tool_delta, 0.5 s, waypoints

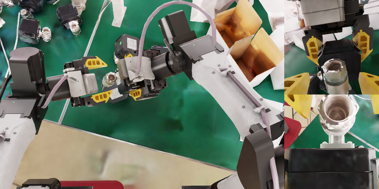R -16 682 306, -74 67 -1, -24 -25 94, 66. L -78 641 288, 91 25 33, 22 37 -90, 59. Camera 864, 2 93 36, 100 -2 0

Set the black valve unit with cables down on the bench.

R500500500500500500484 L488504522501496487492
